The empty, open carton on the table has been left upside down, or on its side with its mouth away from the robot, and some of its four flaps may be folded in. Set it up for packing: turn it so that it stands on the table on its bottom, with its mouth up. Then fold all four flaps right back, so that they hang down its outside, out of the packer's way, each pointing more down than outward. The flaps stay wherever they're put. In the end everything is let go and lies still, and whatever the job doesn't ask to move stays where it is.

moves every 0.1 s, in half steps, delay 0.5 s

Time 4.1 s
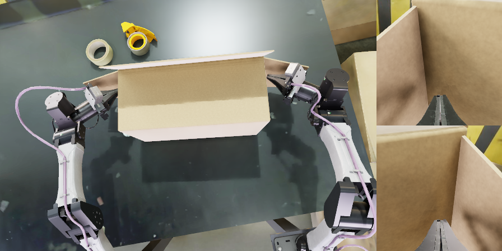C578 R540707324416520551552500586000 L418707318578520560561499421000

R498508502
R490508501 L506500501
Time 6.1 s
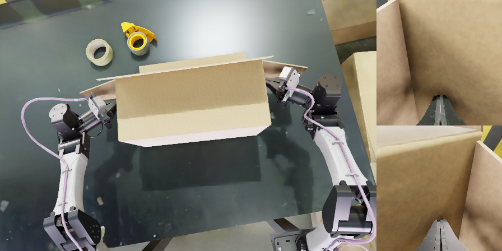C578 R534705321415517549550499587000 L422706310578516561562499421000

R420402399531456510500 L561382405540516503500
R422412405529458510500 L563396416534518502500
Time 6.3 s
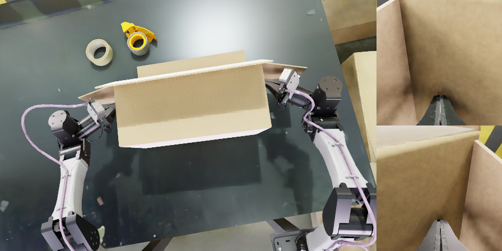C578 R533702319414514549549497587000 L421704304576514563564500423000

R422400401533458508500 L558386413540516505500
R427416410527460508500 L559404435533518506500
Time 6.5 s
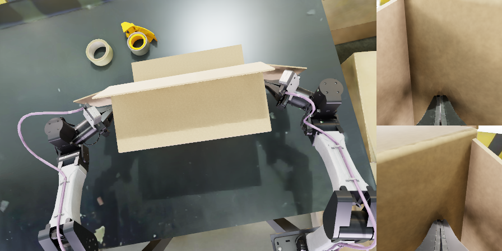C578 R532699318413510548548494588000 L420700302575510565565504424000

R431430408534462504500 L557428435535516509500
R435442409542464501500 L556440439541516511500
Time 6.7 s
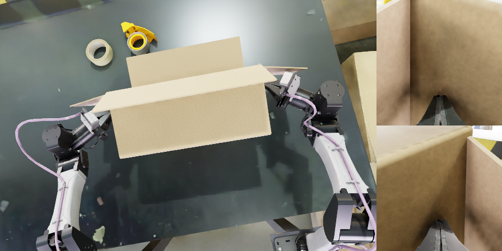C578 R532696316412508547547492588000 L420697298574508566566507425000

R442464406540468499500 L557464437541516513500
R446476404539468497500 L555476437536514515500
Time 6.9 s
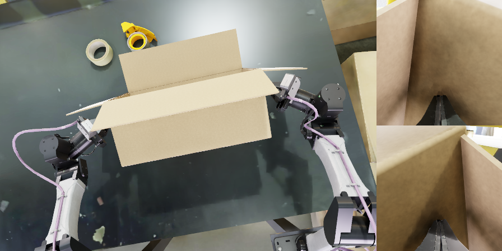C578 R531693314411504546545489589000 L420692294573504568567512427000

R450484405537470497500 L555480437534514517500
R454488405537472495500 L555480437532514516500
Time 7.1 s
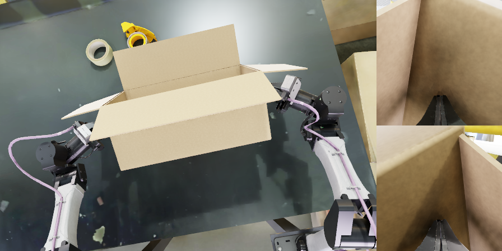C578 R530690313411502545544487589000 L419689291573501569568515428000

R460490406535474494500 L555482437532514518500
R463506410529476494500 L554492439528514518500
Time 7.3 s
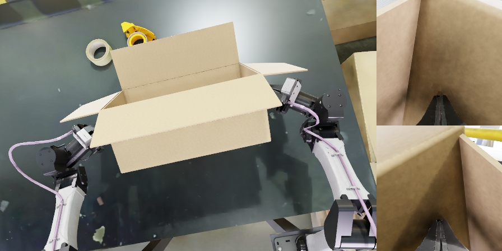C578 R530691311410500544543483588000 L419690289572499569568519429000

R471516399519476492500 L559498421522516515500
R476524388511478491500 L563502407514518514500
